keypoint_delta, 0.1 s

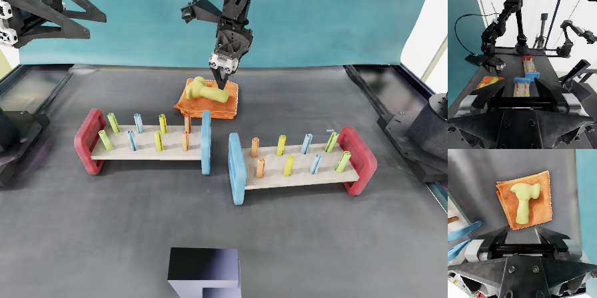R 13 314 570, -17 98 8, 34 -2 94, 62. L -186 129 385, 97 24 2, 4 -6 -100, 66. Camera 398, 1 70 72, 100 -2 0

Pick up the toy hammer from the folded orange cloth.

R495517501500500506497499497 L500500500
